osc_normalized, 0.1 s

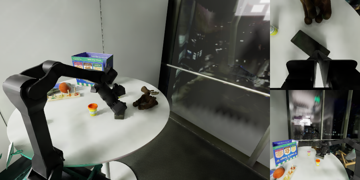R 384 -48 43, 43 -25 -87, -53 -84 -3, 0. Camera -128 -343 452, 83 34 -44, 39 -92 4

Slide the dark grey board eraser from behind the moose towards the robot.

[-0.038, -0.003, 0.000, 0.000, 0.000, 0.000, 1.00]
